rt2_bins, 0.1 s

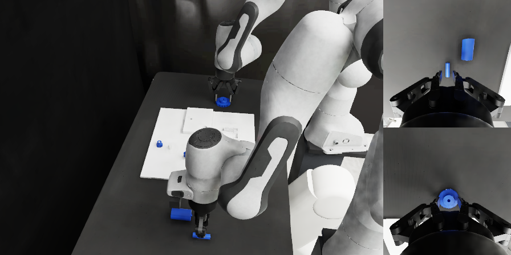R 390 -422 29, 0 0 -100, -100 -3 0, 50. L 399 237 55, 0 0 -100, 2 -100 0, 31. Camera 345 798 880, 11 -76 -64, -99 -15 0

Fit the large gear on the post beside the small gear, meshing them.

0 128 128 128 128 128 128 104 128 128 127 128 128 128 163
